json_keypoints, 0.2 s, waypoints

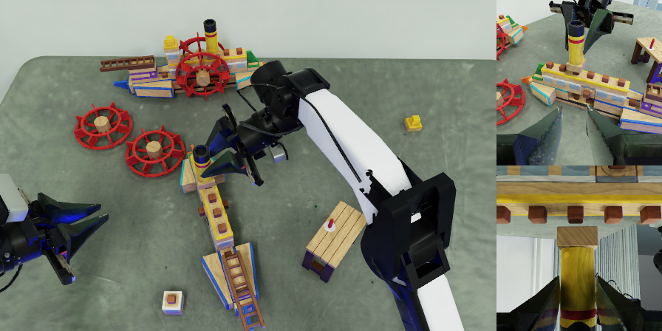R 397 69 162, -28 82 -50, -95 -32 0, 28. L 275 212 208, 60 -70 -40, -76 -65 0, 20. Camera 5 -8 708, 58 0 -81, 1 -100 0
{"right": {"points": [430.4, -29.6, 222.4, 419.7, 76.5, 162.4, 374.6, 61.2, 162.3]}, "left": {"points": [203.5, 295.9, 255.5, 260.1, 199.6, 207.6, 290.1, 225.4, 207.5]}}

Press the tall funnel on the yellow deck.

{"right": {"points": [431.8, -31.2, 211.1, 407.7, 70.2, 150.8, 388.8, 63.7, 150.8]}, "left": {"points": [203.6, 295.8, 255.6, 260.4, 199.6, 207.6, 290.0, 225.1, 207.4]}}
